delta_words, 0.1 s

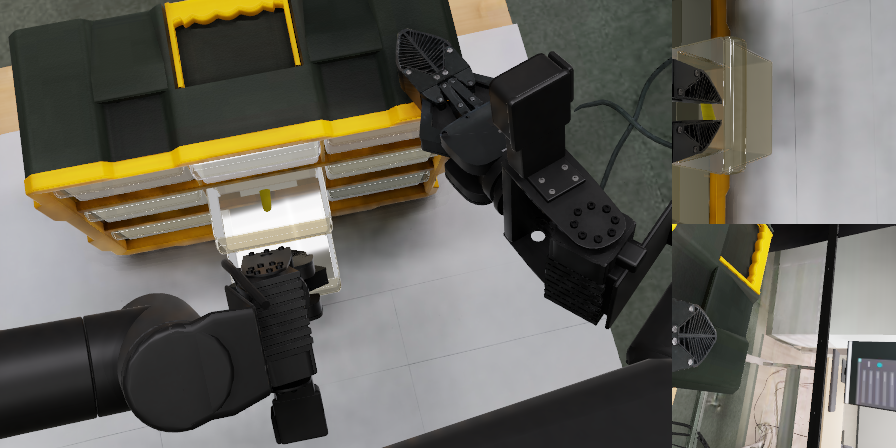R 69 631 296, -45 39 80, 87 0 49, 0. L -63 854 143, -7 93 35, -98 0 -19, 17. Camera 960, 0 98 22, 100 0 0

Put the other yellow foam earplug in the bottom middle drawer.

R right 1 down 7 near 2 tipnear 1 tipright 1 L down 13 away 4 tipaway 0 close 16
